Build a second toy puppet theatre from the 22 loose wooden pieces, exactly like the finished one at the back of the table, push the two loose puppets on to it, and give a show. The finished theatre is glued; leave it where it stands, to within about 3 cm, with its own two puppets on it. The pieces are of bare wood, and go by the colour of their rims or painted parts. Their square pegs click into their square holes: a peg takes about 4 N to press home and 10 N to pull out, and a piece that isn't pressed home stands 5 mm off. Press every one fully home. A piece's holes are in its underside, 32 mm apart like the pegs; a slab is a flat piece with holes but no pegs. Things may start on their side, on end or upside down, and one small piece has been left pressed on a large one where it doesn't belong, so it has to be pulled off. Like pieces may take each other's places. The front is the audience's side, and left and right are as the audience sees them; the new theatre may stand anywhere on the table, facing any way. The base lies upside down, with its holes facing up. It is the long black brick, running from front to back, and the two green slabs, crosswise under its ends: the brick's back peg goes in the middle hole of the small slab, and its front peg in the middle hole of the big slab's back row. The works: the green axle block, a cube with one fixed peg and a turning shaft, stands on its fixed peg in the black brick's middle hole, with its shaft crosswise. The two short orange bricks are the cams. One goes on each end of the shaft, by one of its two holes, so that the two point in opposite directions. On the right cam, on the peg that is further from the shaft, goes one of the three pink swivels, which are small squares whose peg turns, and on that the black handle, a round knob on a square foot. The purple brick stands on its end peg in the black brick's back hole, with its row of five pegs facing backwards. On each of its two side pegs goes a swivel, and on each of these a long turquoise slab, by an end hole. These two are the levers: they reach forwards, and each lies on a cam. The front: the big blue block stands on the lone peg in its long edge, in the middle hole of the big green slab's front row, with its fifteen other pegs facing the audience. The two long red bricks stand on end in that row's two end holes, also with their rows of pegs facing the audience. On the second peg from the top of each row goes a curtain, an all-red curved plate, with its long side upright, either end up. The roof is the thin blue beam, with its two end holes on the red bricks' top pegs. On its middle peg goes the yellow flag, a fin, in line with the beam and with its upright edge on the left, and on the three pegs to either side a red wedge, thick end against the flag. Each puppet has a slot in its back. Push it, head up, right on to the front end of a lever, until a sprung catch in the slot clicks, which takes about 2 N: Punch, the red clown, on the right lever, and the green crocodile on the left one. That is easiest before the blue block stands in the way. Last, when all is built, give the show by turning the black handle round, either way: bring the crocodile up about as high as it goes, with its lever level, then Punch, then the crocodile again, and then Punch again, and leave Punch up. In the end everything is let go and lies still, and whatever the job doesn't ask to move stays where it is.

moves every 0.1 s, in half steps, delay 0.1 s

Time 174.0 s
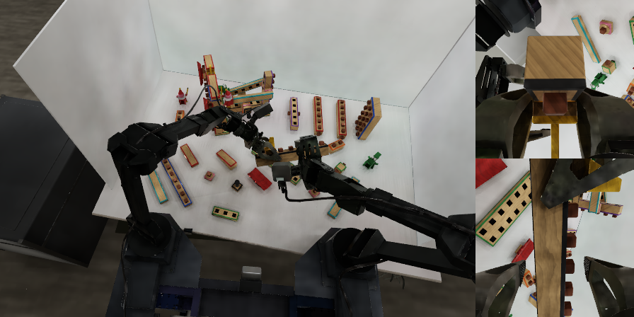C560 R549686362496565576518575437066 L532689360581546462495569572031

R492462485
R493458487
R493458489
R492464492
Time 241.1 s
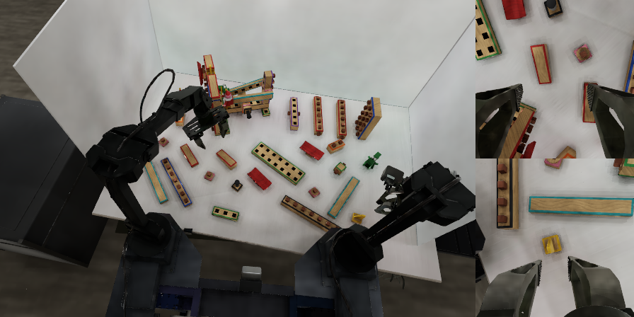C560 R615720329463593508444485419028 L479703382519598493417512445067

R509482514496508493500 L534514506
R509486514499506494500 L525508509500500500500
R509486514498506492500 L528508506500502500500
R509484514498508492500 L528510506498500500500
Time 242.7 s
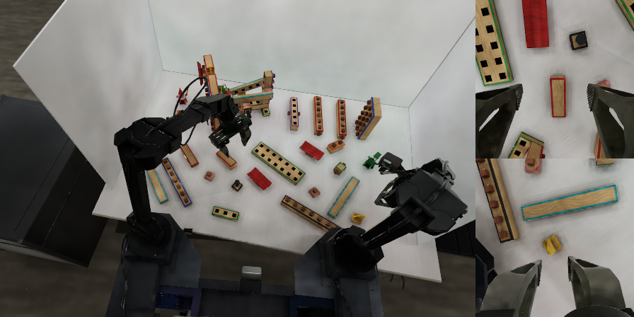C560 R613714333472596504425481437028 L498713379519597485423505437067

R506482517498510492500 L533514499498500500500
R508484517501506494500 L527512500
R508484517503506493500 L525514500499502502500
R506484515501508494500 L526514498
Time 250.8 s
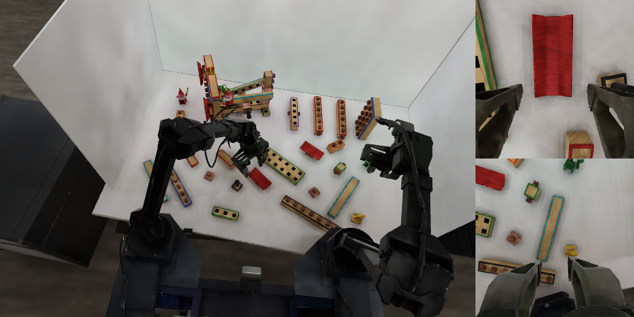C560 R601687344506599515408499539029 L514740373516596478426497433067

R506488515 L503510503
R506486517505500497500 L504512501
R506488515 L503512497
R506488515 L503514497
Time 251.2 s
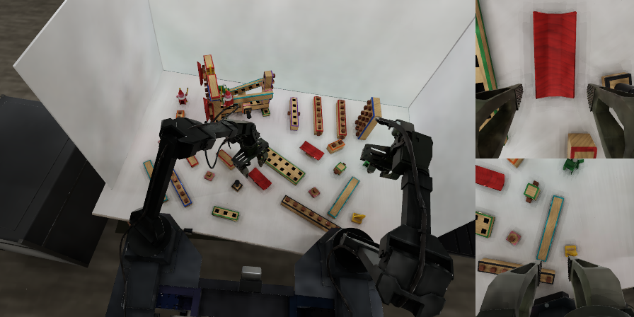C560 R601687344506599515408500539029 L514741373517596479426498433067

R506486515505500497500 L501514498
R506486517505500497500 L503514493
R506486515506500499500 L500516492
R506486515506498499500 L502516491
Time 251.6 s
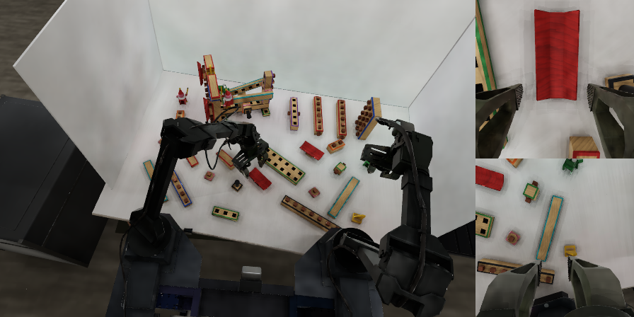C560 R601687344506599515408500539029 L515743373517596479426499432067

R504486516506498499500 L500516492
R506488515505500497500 L500512492
R506488515 L500510492
R508488515505500497500 L498510492
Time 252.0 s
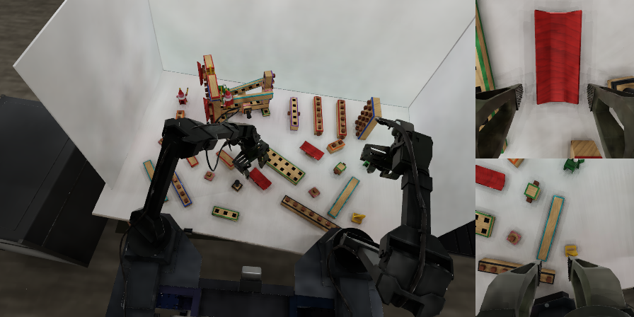C560 R601686344506599515408499538029 L515744373517596480426499432067

R506486517505500497500 L498506492
R506486517505498497500 L499506494
R506488515506500499500 L499506494
R504488516506500499500 L499506494
R506488515 L499504494
R506488515 L499506494
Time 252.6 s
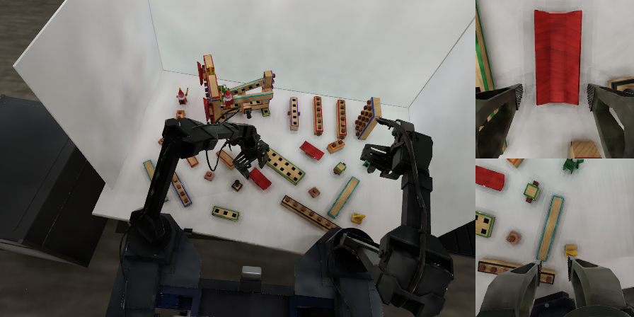C560 R601686344506599515408499539029 L515744373517596480426499433067

R506486517505500497500 L499506494
R508486515505500497500 L497504497
R506488515505498497500 L499504494
R506488515 L497504497
R506486515506500499500 L499504494
R506486515506500499500 L499504496
R506486515505500497500 L498504492
R506488515505500497500 L499504494
R506488515505498497500 L499502496
R506488515505500497500 L499502496
R504488516 L499502496
R504486516506500499500 L498504499
R506486515506498499500 L499502496
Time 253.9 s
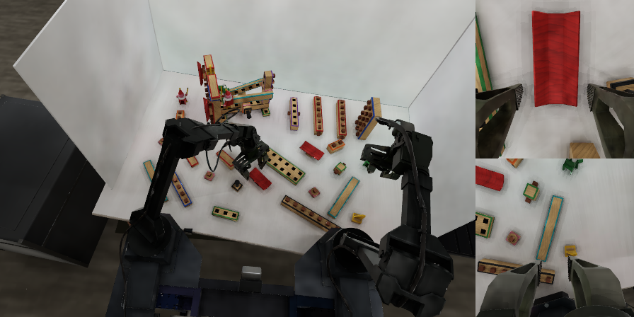C560 R601686344506599515408500539029 L515744373517596479426498433067

R506486515506500499500 L499502496
R506488515505500497500
R506488515505500497500
R508488515505500497500
R506486515505500497500 L495504497
R506488515 L497504497498500500500
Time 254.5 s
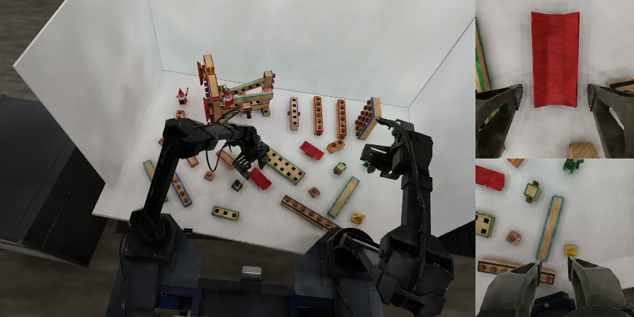C560 R601686344506599515408500539029 L515745372517596479426498433067

R506486515505498497500 L495506497
R506486515506500499500 L493506497497500503500
R504488516506498499500 L494504499
R504486516506500499500 L496504499
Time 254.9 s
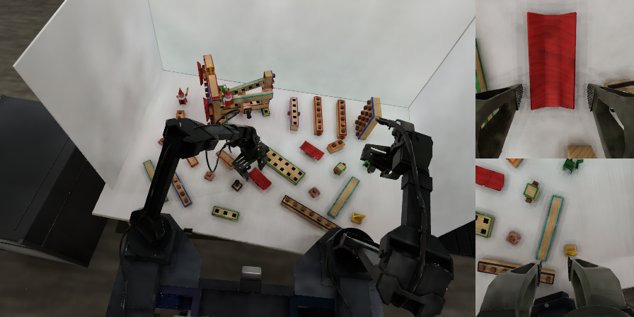C560 R601686344506599515408499539029 L515745371516596478426497433067

R505488513
R508488515505500497500
R506488515505498497500
R508488515
R508486517505500497500 L501498504
R506486517505500497500 L499498504
R506488515 L503498503
R506488515505500497500
R506488515505500497500
R504488516506500499500
R504486518506498499500 L501498504
R506486515505498497500
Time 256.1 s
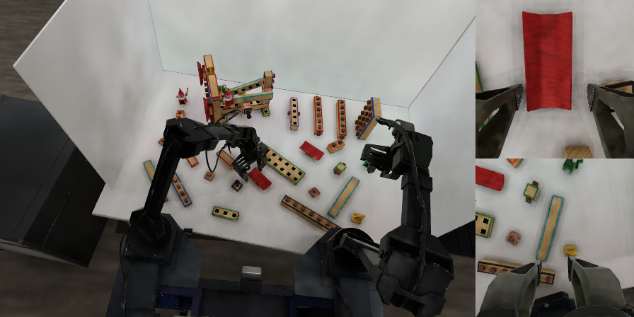C560 R601686344506599515408499539029 L514746371515596477426496433067

R508488515
R506488515
R506486515506500499500
R506486515506500499500
R506488515
R506486515505500497500
R506486517505500497500
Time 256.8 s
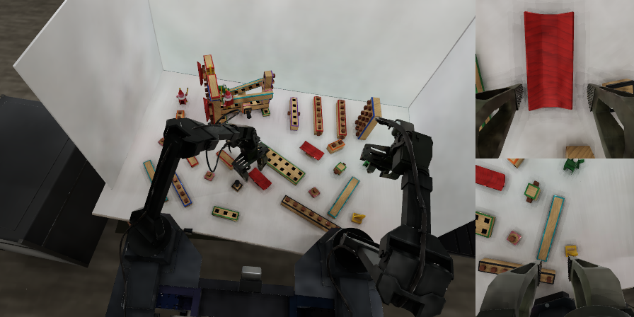C560 R601686344506599515408499539029 L514745371515596477426496433067

R508488515505500497500
R508488515505500497500
R505488513
R506488515
R506488515505500497500 L500500502500500500460
R506488515505500497500 L500502498500500500460
R506486515505498497500 L500500500500500500460
R506488515505498497500 L500500500500500500460
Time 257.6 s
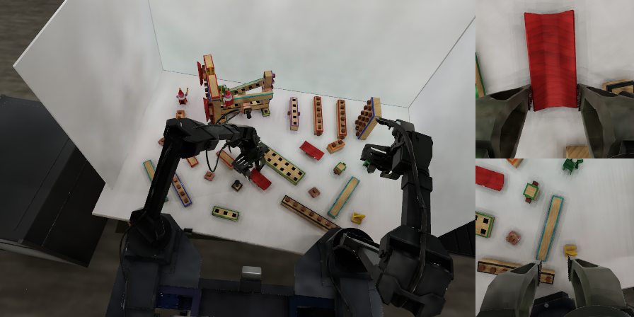C560 R601686344506599515408500539029 L514746371515596477426496433045

R506488515 L500502498500500500460
R503488514 L498500500500500500460
R506488515
R504486518506500499500
R503488514
R504486516506500499500
R506486515505498497500
R506488515505498497500
R506490515
R504488516506498499500
R504488516506500499500
R506488515505500497500
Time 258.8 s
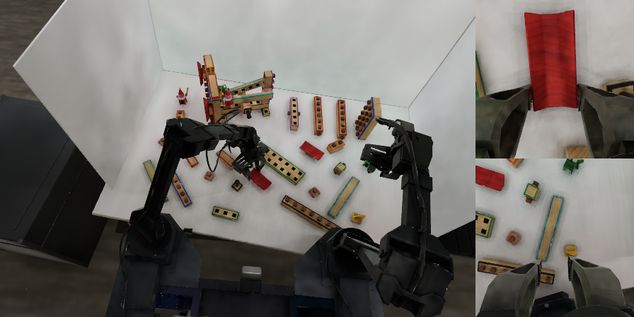C560 R601686344506599515408499539029 L514746371516596477426496433044

R506488515
R505490513
R506486515505500497500
R506488515
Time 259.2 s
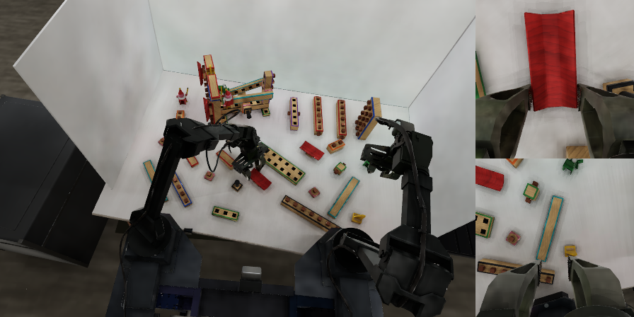C560 R601686344506599515408500539029 L514746371516596477426496433044

R504488516506498499500
R504488516506498499500
R506488515
R506488515
R506488515
R506488515
R508488515505500497500
R506488515505500497500
R506488515
R506486515505500497500
R508486515505500497500
R506488515 L502480500
R506488515 L502460501502500500490
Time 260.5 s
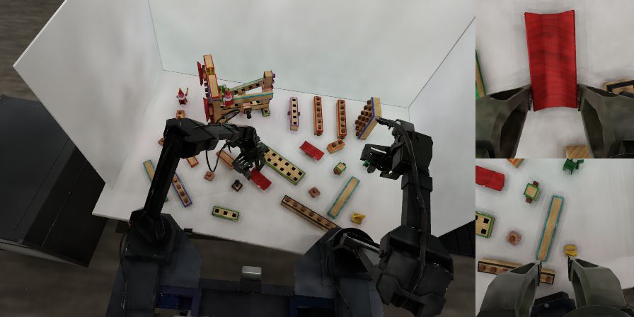C560 R601686344506599515408500539029 L514745371515596477426496433044

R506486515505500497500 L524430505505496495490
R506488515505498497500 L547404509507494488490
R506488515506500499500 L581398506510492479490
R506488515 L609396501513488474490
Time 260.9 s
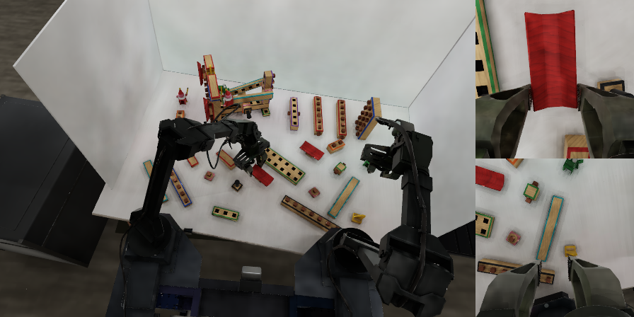C560 R601686344506599515408500539029 L517736372518596479428498430044

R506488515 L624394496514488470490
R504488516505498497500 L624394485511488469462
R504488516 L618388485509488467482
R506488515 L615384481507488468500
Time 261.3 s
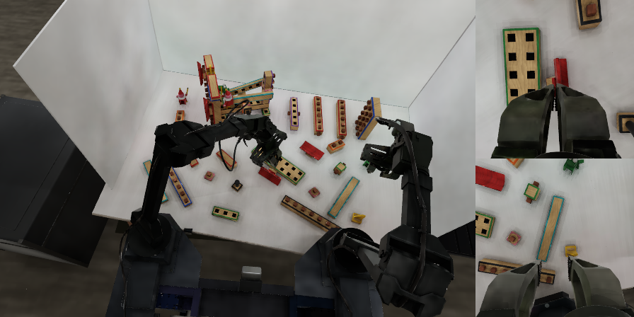C560 R601686344506599515408499539029 L535722370534593485435511425000

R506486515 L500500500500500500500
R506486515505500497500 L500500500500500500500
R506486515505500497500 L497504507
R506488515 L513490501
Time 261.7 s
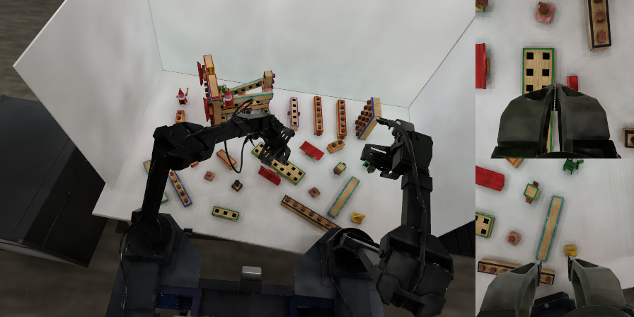C560 R601686344506599515408500539029 L540718369538591487438515423000

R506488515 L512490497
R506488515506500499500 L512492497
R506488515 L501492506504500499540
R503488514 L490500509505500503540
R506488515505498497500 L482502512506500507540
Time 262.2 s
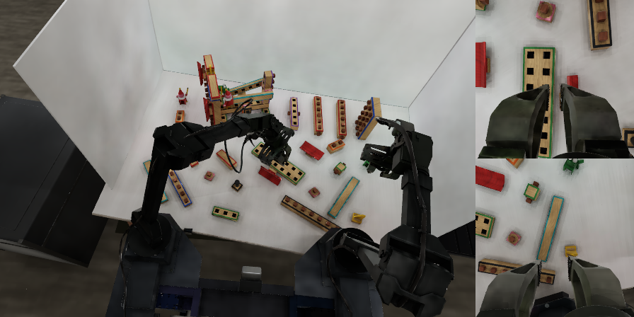C560 R601686344506599515408499539029 L540718369538592487438515423021

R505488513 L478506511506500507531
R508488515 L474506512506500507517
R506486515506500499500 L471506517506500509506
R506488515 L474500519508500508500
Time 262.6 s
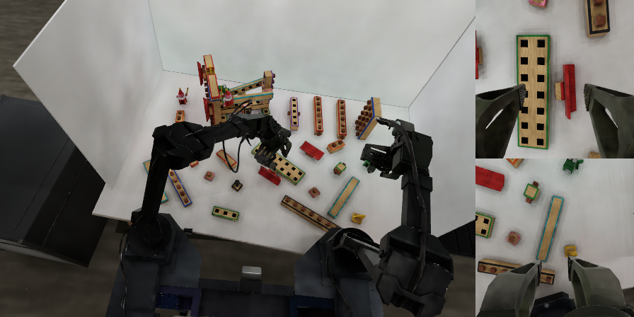C560 R601686344506599515408499539029 L536720371533594489437513423061

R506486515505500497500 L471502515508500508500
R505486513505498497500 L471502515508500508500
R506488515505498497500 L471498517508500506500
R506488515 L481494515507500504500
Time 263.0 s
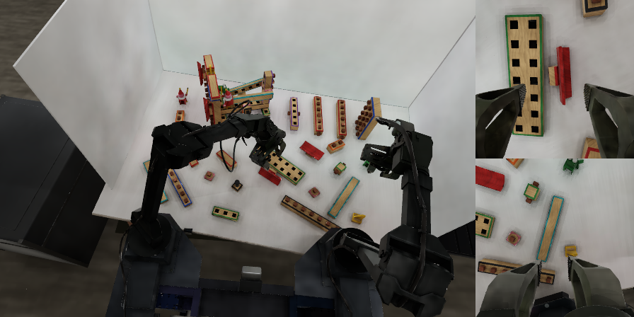C560 R601686344506599515408499539029 L530723373527596492436512424061

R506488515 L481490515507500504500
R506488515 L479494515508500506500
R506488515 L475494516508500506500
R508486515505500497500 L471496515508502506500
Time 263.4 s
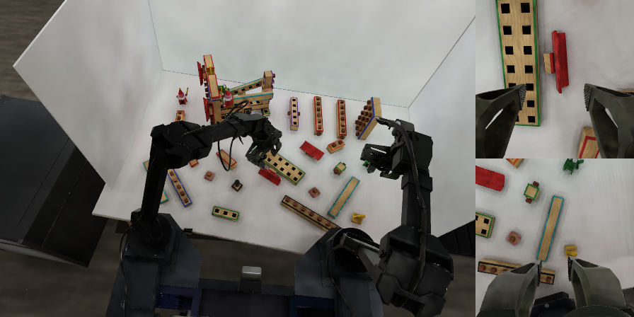C560 R601686344506599515408499539029 L526725375522597495435511425061

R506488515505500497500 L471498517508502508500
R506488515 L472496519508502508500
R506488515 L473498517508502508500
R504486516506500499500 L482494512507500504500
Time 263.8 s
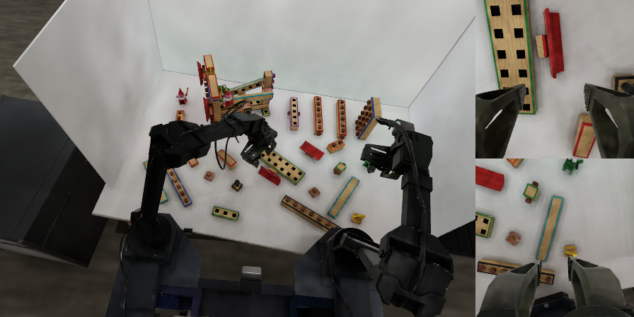C560 R601686344506599515408500539029 L521726377516599497433509426061

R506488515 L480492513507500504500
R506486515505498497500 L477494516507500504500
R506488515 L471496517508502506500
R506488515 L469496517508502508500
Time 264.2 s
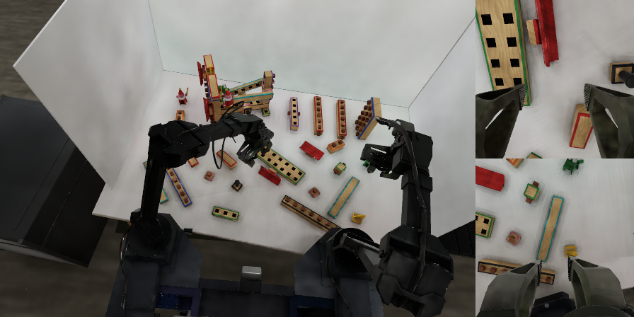C560 R601686344506599515408500539029 L516728379512599500432508427061

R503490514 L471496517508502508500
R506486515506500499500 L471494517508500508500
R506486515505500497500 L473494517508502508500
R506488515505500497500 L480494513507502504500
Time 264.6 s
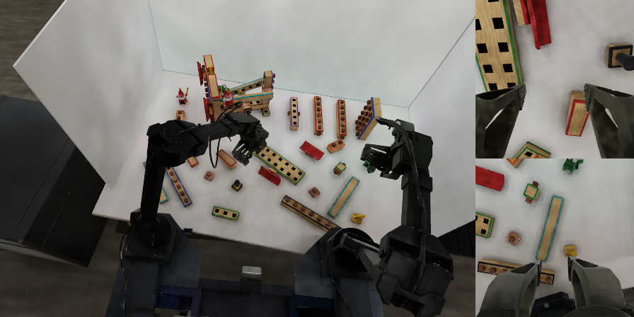C560 R601686344506599515408500539029 L511729381505600503431506428061

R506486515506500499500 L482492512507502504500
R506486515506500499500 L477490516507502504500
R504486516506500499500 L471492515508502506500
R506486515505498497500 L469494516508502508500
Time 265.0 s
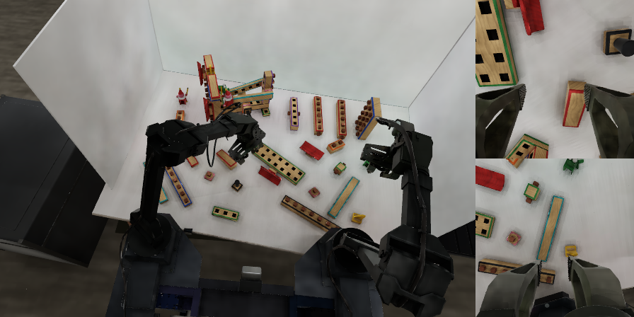C560 R601686344506599515408499539029 L506730382501600505429504429061

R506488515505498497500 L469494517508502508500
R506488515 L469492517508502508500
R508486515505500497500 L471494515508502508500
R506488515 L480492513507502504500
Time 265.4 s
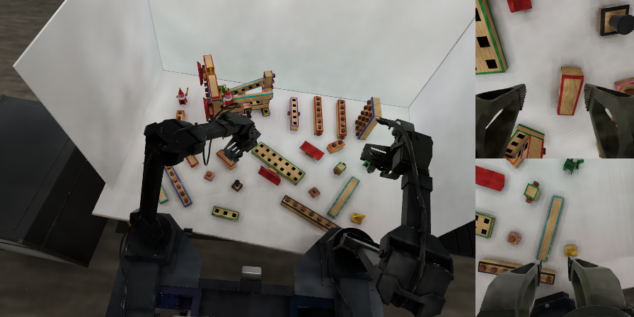C560 R601686344506599515408499539029 L501731384495600508428502431061

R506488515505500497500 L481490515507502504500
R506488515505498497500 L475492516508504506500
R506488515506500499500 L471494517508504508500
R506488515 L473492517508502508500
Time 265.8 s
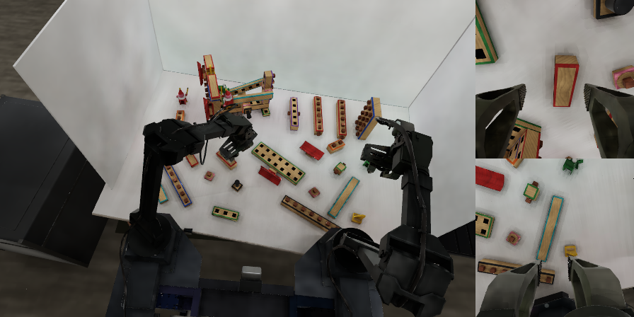C560 R601686344506599515408500539029 L496731386491599511426501432061

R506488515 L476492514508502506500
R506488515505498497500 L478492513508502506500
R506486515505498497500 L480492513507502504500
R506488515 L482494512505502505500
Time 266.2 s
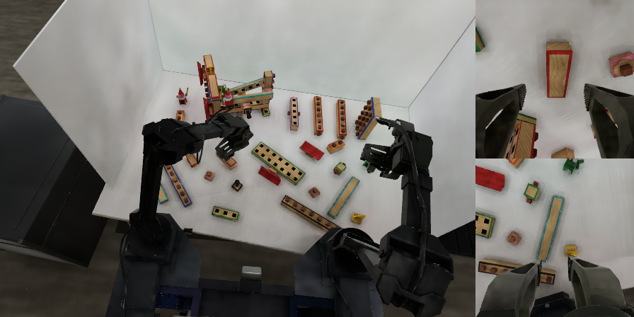C560 R601686344506599515408499539029 L492732388486598514426499433061

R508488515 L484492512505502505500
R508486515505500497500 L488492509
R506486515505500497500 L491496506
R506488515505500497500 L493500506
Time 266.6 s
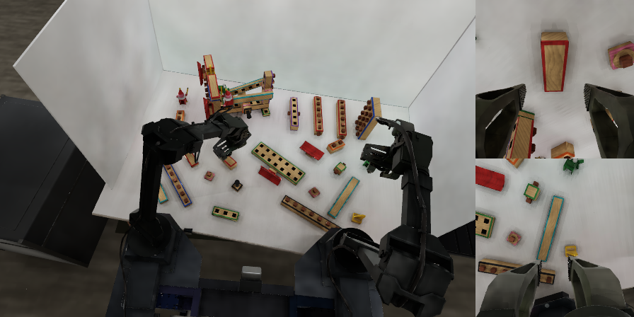C560 R601686344506599515408499539029 L489732389483597515425498434061

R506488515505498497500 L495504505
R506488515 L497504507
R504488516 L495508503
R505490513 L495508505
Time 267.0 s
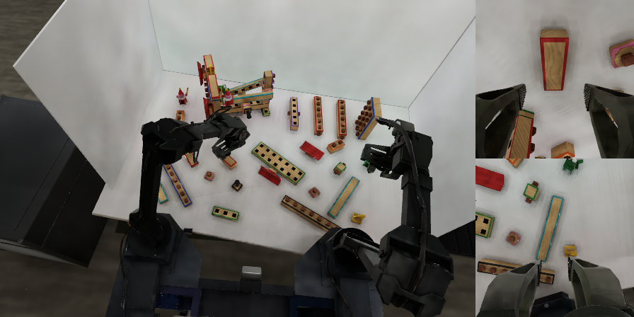C560 R601686344506599515408500539029 L489733390484597516425499434061

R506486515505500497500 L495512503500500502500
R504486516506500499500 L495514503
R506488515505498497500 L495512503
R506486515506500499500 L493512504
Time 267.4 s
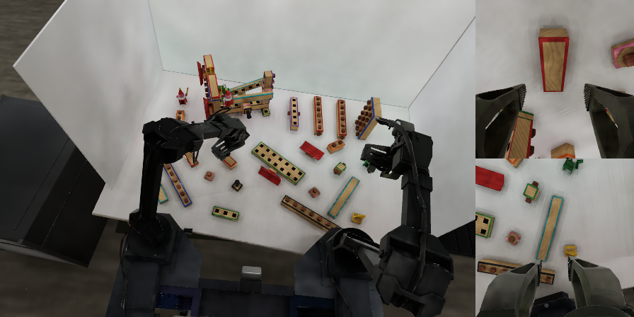C560 R601686344506599515408500539029 L488734390484597517425499434061

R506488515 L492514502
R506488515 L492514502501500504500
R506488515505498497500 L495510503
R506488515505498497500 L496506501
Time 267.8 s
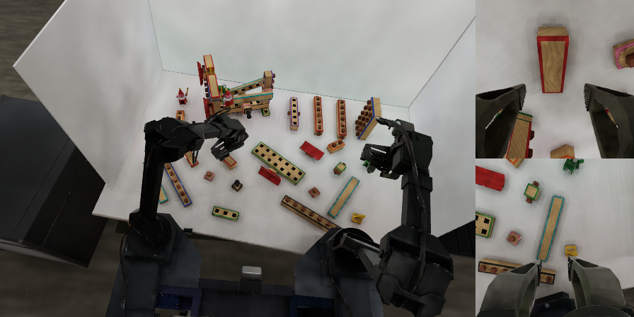C560 R601686344506599515408499539029 L487736391483597517425498434061

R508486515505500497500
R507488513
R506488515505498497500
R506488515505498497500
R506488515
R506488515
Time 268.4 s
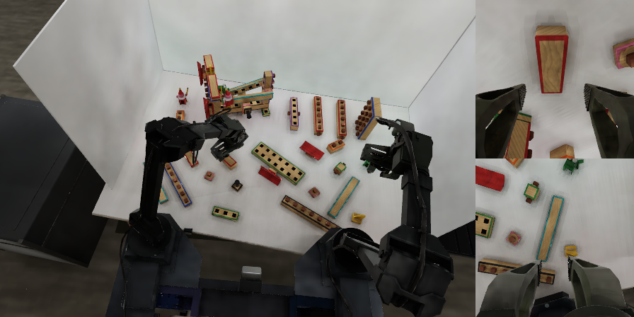C560 R601686344506599515408499539029 L487736391482597517425498434061

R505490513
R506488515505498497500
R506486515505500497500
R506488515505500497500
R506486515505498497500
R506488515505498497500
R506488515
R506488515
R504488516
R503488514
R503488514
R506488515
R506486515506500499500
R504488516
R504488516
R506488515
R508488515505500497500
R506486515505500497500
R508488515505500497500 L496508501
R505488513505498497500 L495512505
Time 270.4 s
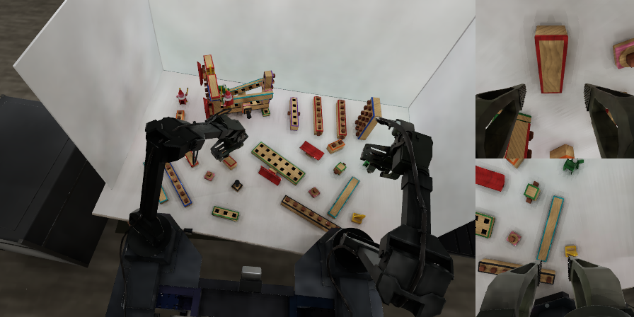C560 R601686344506599515408499539029 L487737391482597517425498434061

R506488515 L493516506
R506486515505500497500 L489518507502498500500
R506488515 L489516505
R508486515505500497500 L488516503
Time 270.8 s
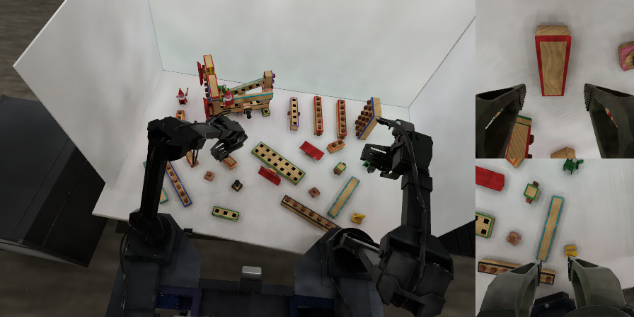C560 R601686344506599515408500539029 L486739392483597518425499434061

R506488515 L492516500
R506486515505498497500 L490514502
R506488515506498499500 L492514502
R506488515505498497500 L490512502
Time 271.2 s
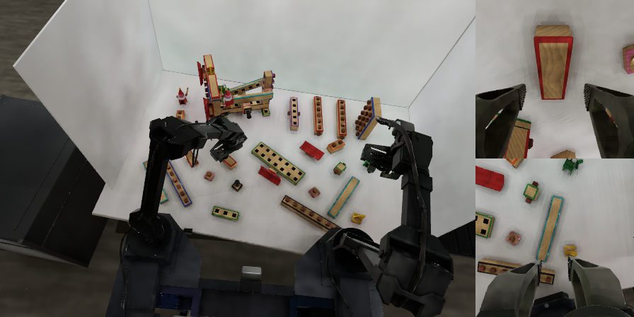C560 R601686344506599515408500539029 L486741392483597518425499434061

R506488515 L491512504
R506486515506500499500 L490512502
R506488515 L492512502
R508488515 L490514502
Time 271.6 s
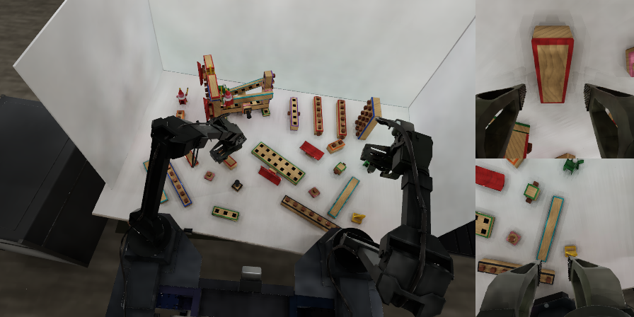C560 R601686344506599515408499538029 L485743392483597518425499434061

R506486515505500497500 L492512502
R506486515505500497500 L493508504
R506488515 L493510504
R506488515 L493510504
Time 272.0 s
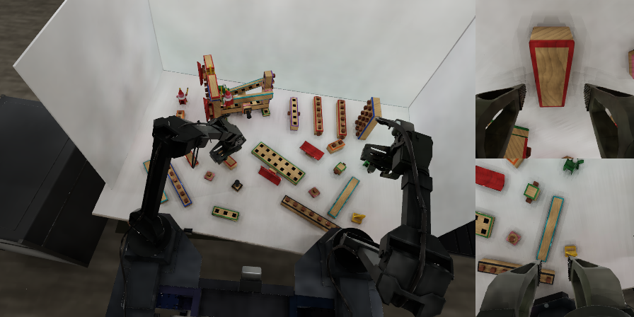C560 R601686344506599515408500538029 L485745392482597518425498434061

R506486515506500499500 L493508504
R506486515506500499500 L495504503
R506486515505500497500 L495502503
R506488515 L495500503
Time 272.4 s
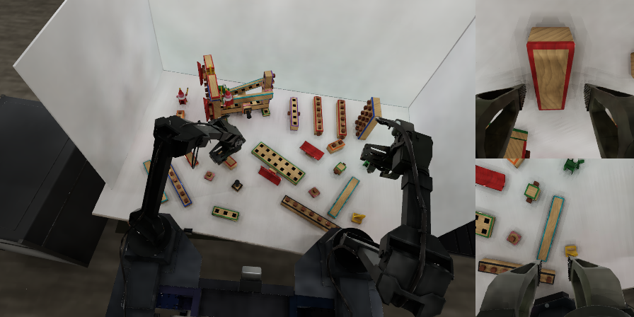C560 R601686344506599515408499538029 L485746393482597518425498434061

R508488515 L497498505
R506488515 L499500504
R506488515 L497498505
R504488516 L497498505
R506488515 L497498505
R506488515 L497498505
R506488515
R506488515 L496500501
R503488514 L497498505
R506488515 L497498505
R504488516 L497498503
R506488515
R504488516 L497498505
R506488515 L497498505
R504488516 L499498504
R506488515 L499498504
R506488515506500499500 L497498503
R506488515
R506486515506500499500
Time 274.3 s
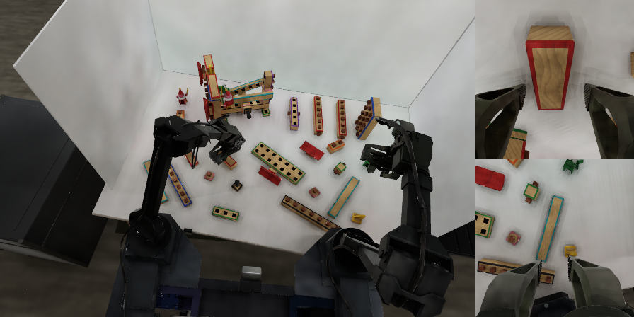C560 R601686344506599515408500539029 L484746393482597518425498434061

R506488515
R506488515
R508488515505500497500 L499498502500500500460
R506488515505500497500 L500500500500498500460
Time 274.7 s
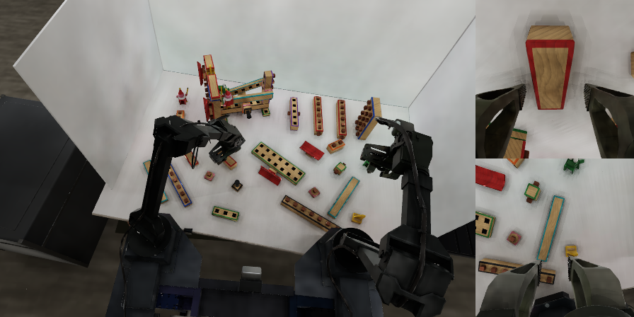C560 R601686344505599515408499539029 L484746393482597518425498434054

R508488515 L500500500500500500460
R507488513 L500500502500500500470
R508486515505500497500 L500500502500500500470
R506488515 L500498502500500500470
